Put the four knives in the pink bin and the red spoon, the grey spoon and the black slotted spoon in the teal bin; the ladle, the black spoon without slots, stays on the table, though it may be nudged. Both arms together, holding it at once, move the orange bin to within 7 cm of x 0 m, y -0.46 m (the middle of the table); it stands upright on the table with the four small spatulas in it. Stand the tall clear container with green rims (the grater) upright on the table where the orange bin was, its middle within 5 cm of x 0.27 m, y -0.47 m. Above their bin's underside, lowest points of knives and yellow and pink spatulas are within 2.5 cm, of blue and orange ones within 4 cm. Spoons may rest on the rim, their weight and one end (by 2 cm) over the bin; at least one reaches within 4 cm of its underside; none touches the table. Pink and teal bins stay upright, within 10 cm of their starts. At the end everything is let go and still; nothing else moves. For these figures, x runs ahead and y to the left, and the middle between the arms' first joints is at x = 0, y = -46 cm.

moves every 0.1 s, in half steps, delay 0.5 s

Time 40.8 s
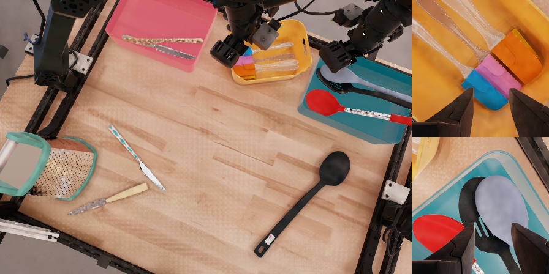C580 R582653327497600497591505542027 L530652332524597496428515432027

R480492513505512507500 L484492494506526504500
R493496505 L493498499503508503500
hold
hold
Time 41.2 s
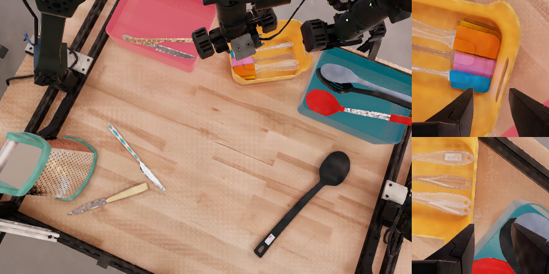C580 R570650335485598511598513516027 L520648327516599497404515477027

hold
hold
hold
R497522503 L503520501500498500500
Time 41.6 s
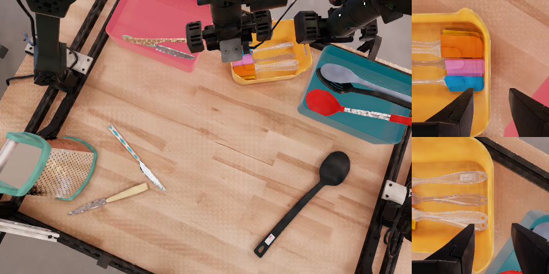C580 R567649337483598514598515511027 L518647326514599498402514488027

R495542509 L507542501
R491552510 L509552501
R491550510 L509550501
R492540508 L506542499
R492534506 L504538500
